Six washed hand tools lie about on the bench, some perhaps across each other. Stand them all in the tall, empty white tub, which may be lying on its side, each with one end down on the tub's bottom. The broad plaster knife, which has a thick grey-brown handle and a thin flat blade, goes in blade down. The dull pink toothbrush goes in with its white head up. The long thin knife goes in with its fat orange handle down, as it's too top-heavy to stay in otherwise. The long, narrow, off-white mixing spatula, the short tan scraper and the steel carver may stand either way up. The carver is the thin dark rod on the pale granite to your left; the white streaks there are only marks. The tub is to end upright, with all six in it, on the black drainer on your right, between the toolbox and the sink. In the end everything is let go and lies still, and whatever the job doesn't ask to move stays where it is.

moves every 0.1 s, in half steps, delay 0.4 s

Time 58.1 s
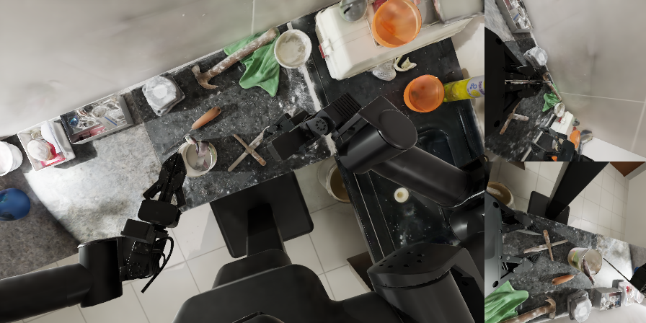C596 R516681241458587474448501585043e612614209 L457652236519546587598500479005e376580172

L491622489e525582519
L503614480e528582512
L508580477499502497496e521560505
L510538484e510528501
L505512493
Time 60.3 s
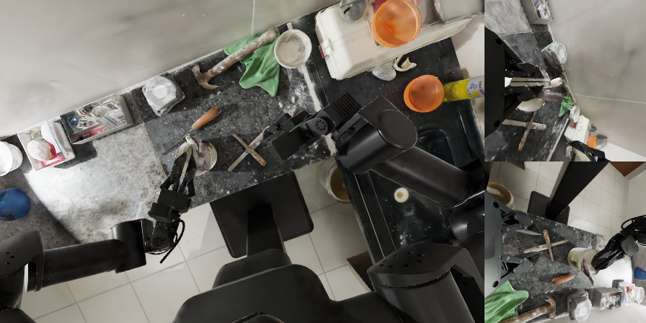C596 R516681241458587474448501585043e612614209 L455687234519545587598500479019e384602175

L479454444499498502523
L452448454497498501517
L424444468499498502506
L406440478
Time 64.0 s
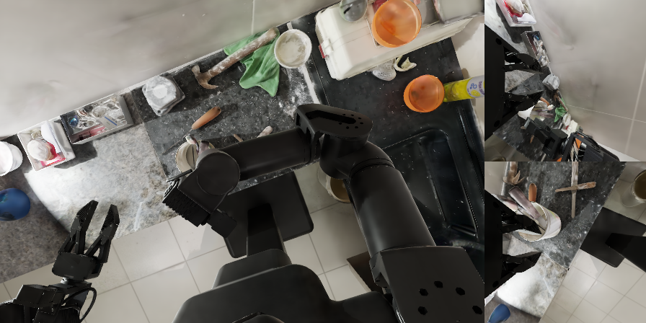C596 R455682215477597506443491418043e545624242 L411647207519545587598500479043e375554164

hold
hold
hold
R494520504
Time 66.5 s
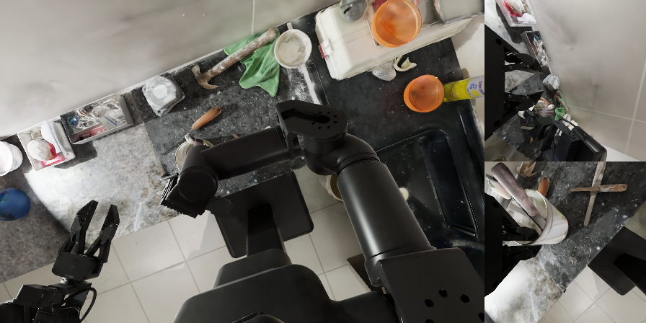C596 R451699220478597513451500413007e537621243 L411647207519545587598500479043e375554164

R500452500
R516426510
R535412521
R558420528
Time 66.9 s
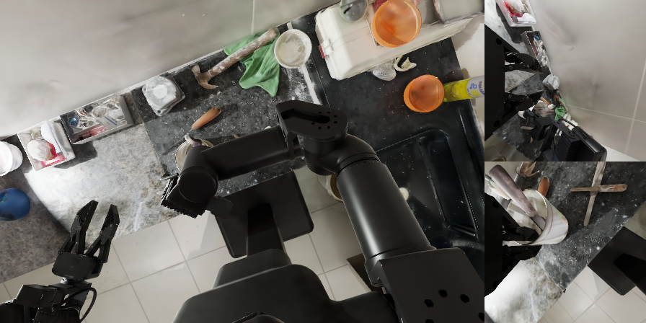C596 R452698219479597513451501413007e538621244 L411647207519545587598500479043e375554164

R567432532
R579438534e580454543
R581434534e584444544
R581434536
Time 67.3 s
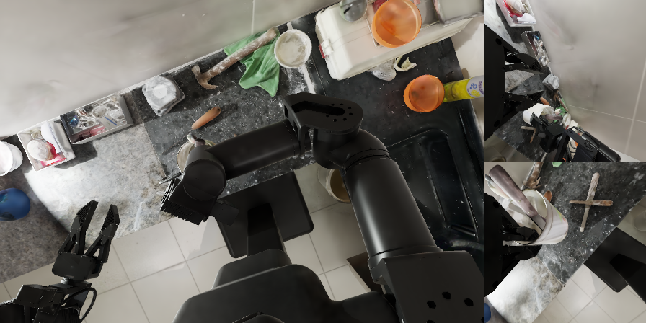C596 R459683221479597512451500413007e545617248 L411647207519545587598500479043e375554164

R577438535
R575438534
R575438534e585428517
R577436535e587420513
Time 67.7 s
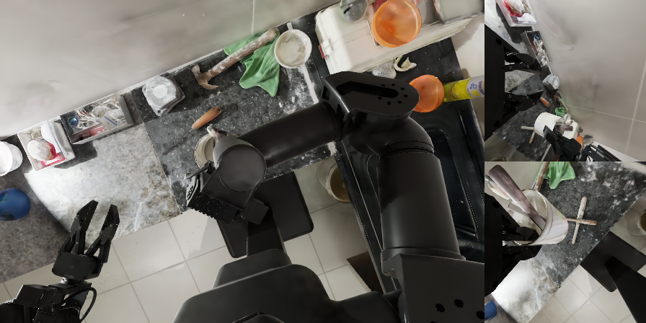C596 R476671227479597512451500413007e560609255 L411647207519545587598500479043e375554164

R579436536
R545462524
R510484514
R499496504
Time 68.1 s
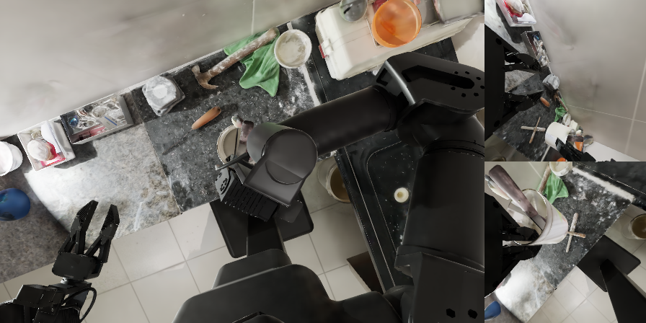C596 R492659232479597511451499413007e576599257 L411647207519545587598500479043e375554164

R499496504
R499496502
R497496501
hold
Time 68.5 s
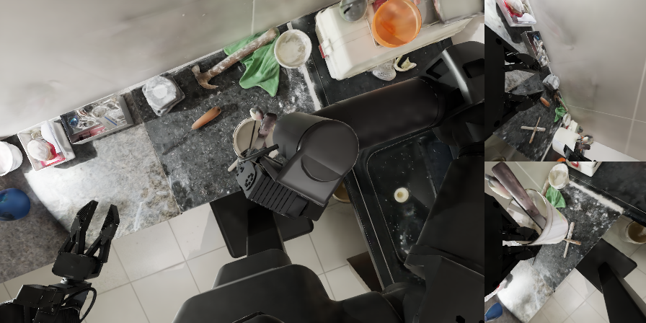C596 R498654234478597512451500413007e584593257 L411647207519545587598500479043e375554164

R504504508500504500494e510496497
R522522522499512497494e527490490
R548544546496526494494e551480482
R576564569495538490494e569468471
R603576587495548490494e582460459
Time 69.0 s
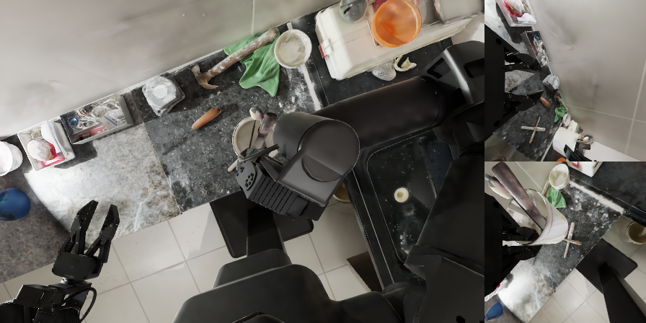C596 R497654235478597513450500413007e586592256 L411647207519545587598500479043e375554164

R631582594495554490494e594456443
R656582599498558493494e595454427
R677578593501560496494e593452414
R697572579503560497494e587454401
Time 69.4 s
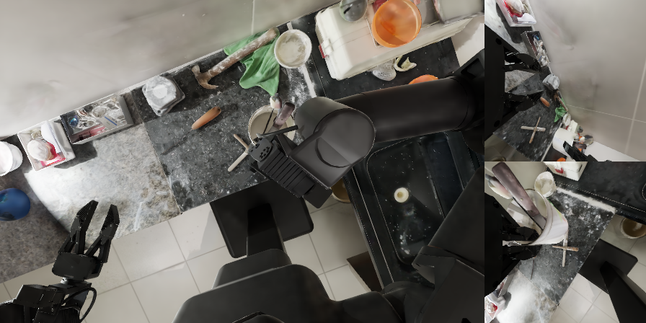C596 R510666247485598513431499428007e598586250 L411647207519545587598500479043e375554164

R704562560505558498494e574462396
R698552534506552500494e559466396
R683544510506544500494e547472400
R655534492504536499494e534482412
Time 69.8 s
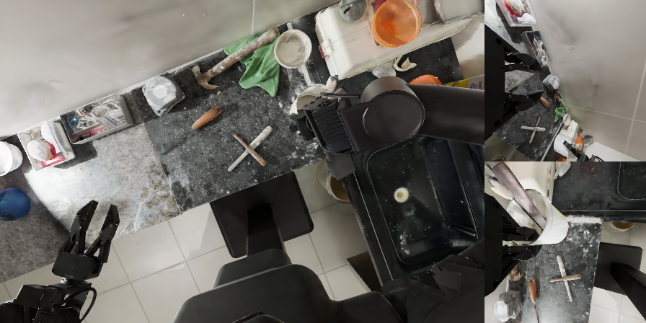C596 R544681266493598518408500461007e615577234 L411647207519545587598500479043e375554164

R613520492504528501494e521490433
R567512496504516501494e512494460
R528506497503506499494e503498484
R507502498
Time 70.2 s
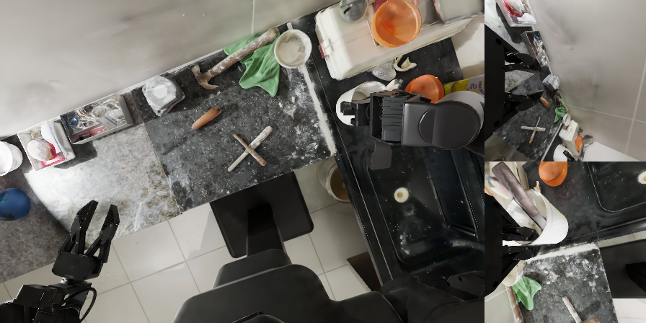C596 R579690271498597524400500492007e626572216 L411647207519545587598500479043e375554164

hold
hold
hold
R501506498
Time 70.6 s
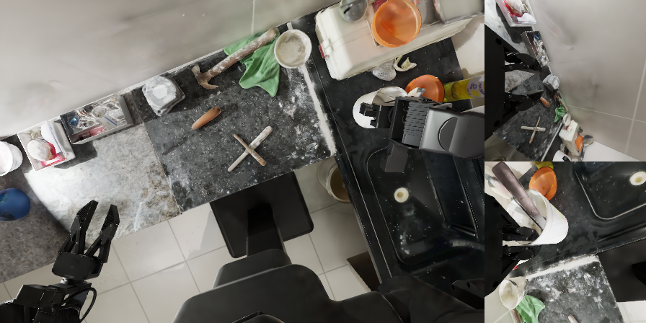C596 R588691270500597526400500499007e628571210 L411647207519545587598500479043e375554164

R501512498
R501518496
R501518498
R501518496
R501516498
R501516496
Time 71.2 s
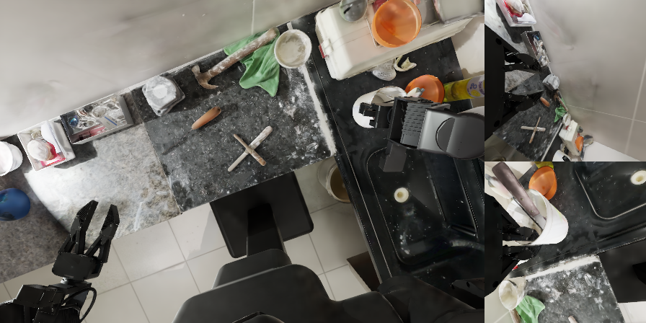C596 R588693271500596527400500499007e628571210 L411647207519545587598500479043e375554164

R501516498
R501516496
R501516496
R501518496
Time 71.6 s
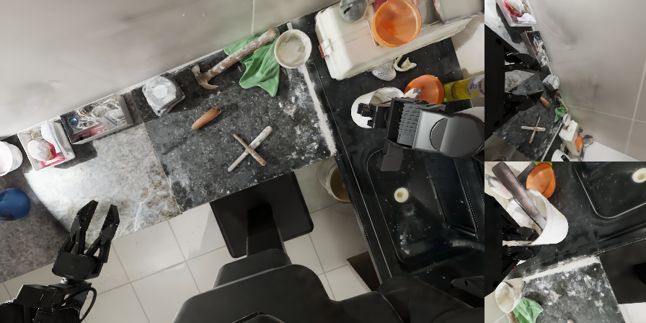C596 R588696271500596527400500499007e627572212 L411647207519545587598500479043e375554164

R501516498
R501516498
R501516498
R501518496
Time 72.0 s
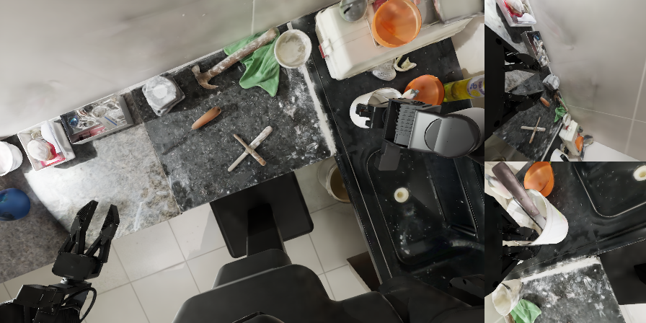C596 R588699271500596526400500499007e626572214 L411647207519545587598500479043e375554164

R501518496
R501518496
R501516496
R501512496
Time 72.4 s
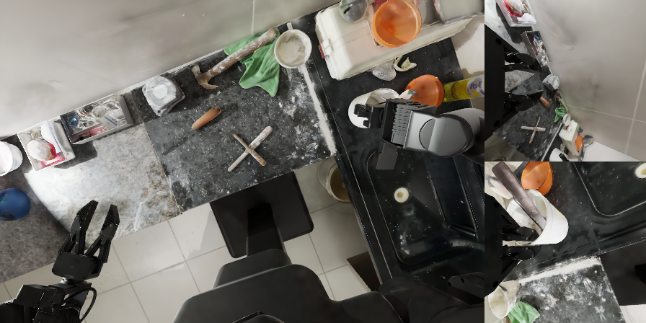C596 R588701271500596526400500499007e626573216 L411647207519545587598500479043e375554164

R501510496
R501510498
R501510498
R501510498
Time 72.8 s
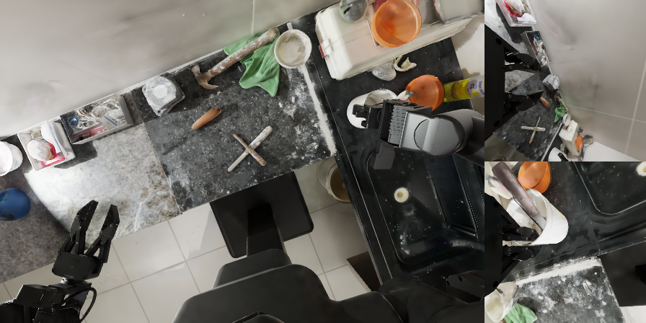C596 R588704270500596526400500499007e625574218 L411647207519545587598500479043e375554164

R501510496
R500500500
R500500500
R500500500
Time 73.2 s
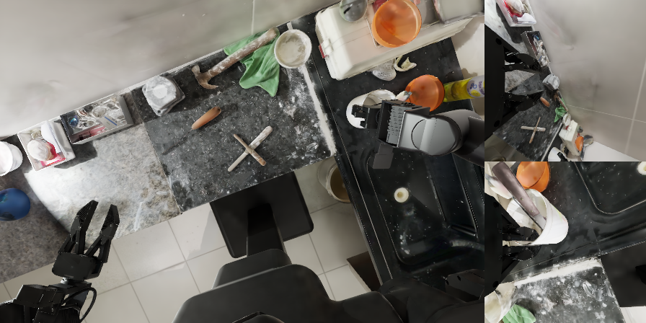C596 R587705271500596527400500499007e625575219 L411647207519545587598500479043e375554164

R501498498
R501496498
hold
hold
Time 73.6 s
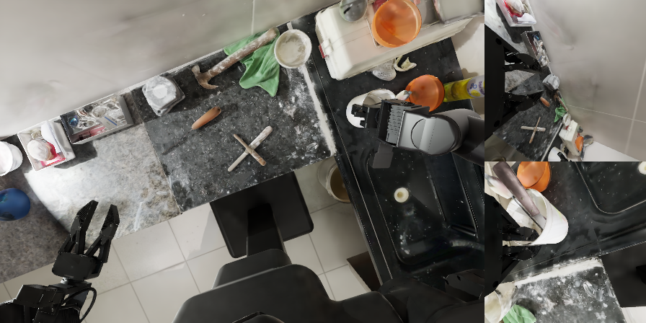C596 R587705271500596526400500499007e625575219 L411647207519545587598500479043e375554164

hold
hold
hold
hold
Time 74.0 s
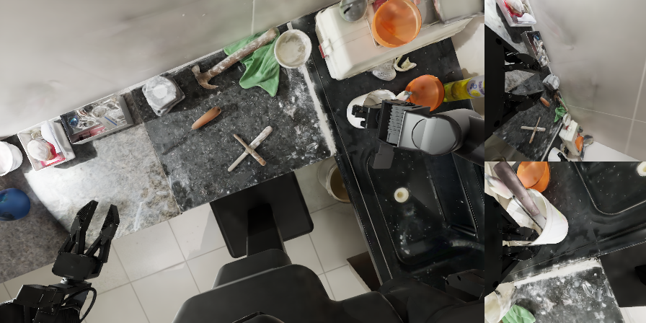C596 R588705271500597526400500499007e625575219 L411647207519545587598500479043e375554164

R500500500502500501534
R500500500502500501534
R501500498500500500527
R501502496500500500510
R501500496
hold
R500466487
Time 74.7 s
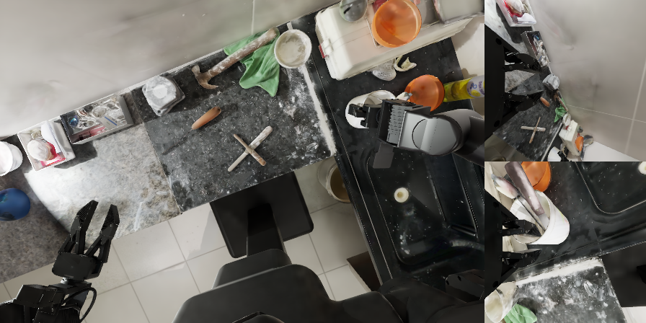C596 R587705271500596527400500499037e625574219 L411647207519545587598500479043e375554164

R501430479
R498410487502500501505
R497406490504502501505
R496442499
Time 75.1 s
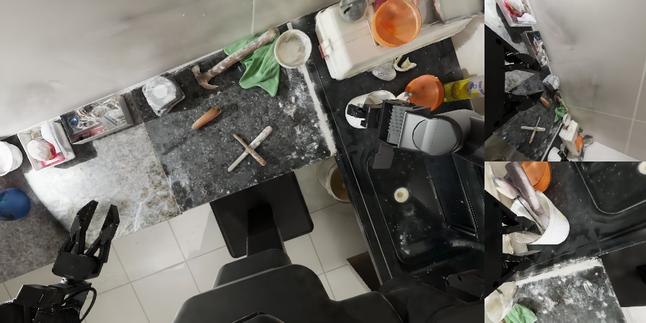C596 R588703269500597526400501499039e626573215 L411647207519545587598500479043e375554164

R496478505
R499496504
R499496504
R499496504
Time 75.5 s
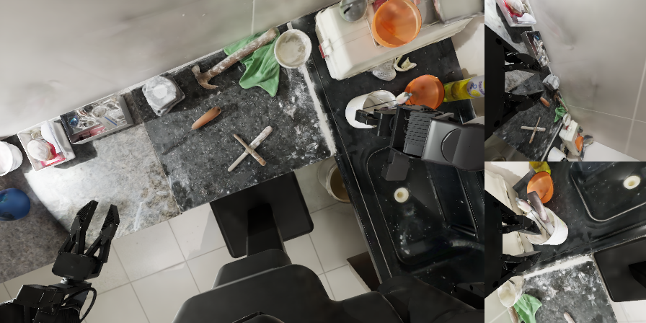C596 R588687265500596526400500500043e629569205 L411647207519545587598500479043e375554164

R499498504
hold
hold
R493502502500498500500e500502506
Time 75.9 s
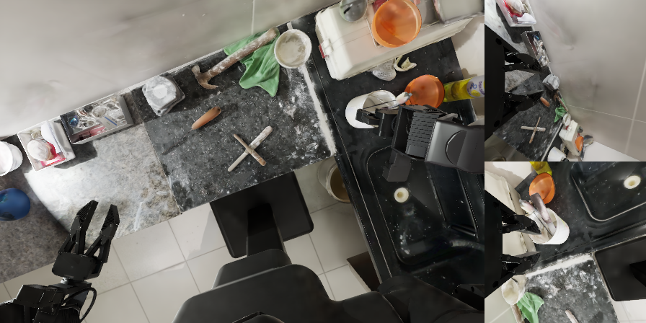C596 R588687266500596527400500500043e629569203 L411647207519545587598500479043e375554164

R475510504499494502500e497506520
R447520505499490502500e493514540
R423530503499486502500e485522561
R399536497501480504500e478526575
R381542489501476504500e467530588
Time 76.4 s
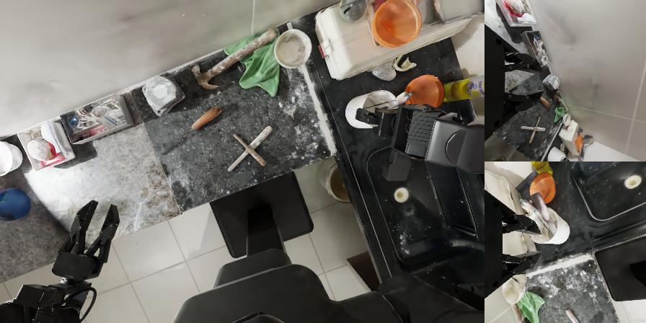C596 R586687266499596527400500498043e628570206 L411647207519545587598500479043e375554164

R373546471499472504500e455536599
R364546457497470503500e443538603
R365542445497470501500e429536607
R368534442501466503500e415532604
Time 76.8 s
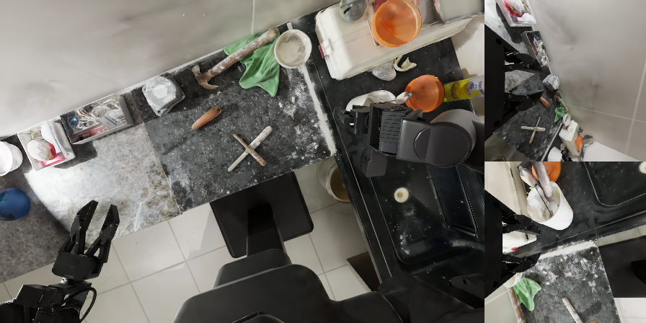C596 R567694268494596528401498486043e624574220 L411647207519545587598500479043e375554164

R376530432501466503500e405530596
R393526418500466500500e395528589
R406520417502466501500e390524578
R422516418503468499500e386520566
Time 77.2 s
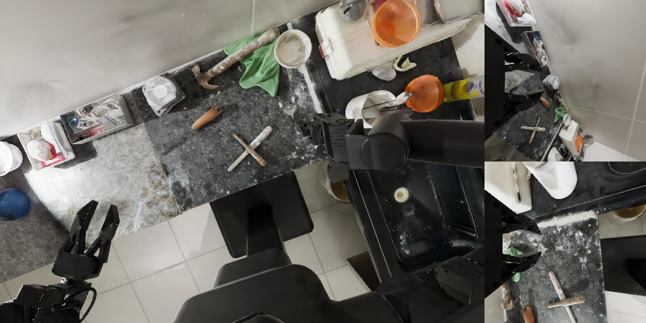C596 R539702259486596526406496466043e610581240 L411647207519545587598500479043e375554164

R440514422503470499500e386518554
R453510429504472499500e393512541
R468508438504474499500e401510529
R476506447503478499500e414506521
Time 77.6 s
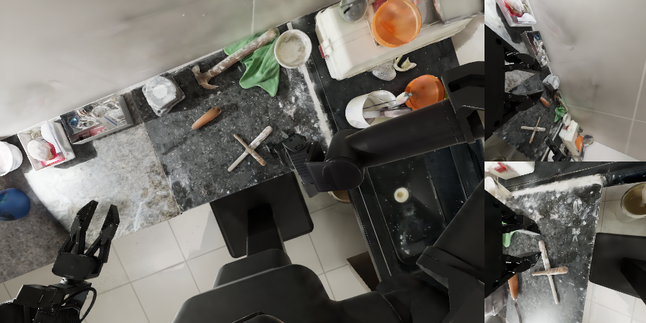C596 R520706244481595524416497446043e589586256 L411647207519545587598500479043e375554164

R486502461503482497500e430504514
R489500471503486499500e447504507
R495502484502492501500e469502504
R500502494e487502502
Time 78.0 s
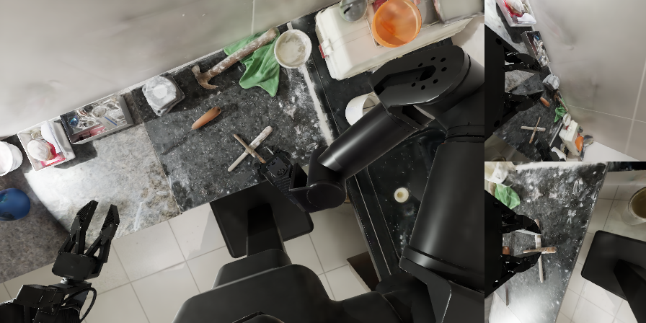C596 R512707232477594524426499433043e571588263 L411647207519545587598500479043e375554164

hold
hold
hold
hold
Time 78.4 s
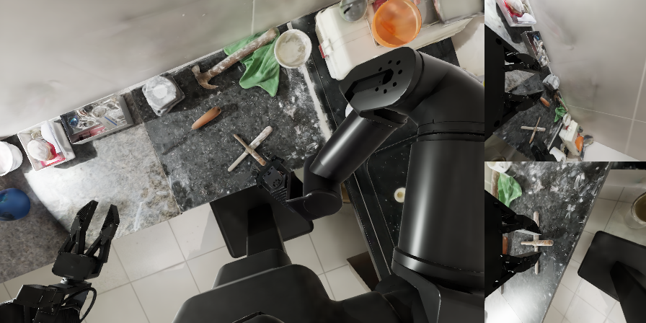C596 R510707228476594523430500428043e562589264 L411647207519545587598500479043e375554164

R500514500500500500489
R500524500500500500489
R501522498500500500491
R499518496
R499518496
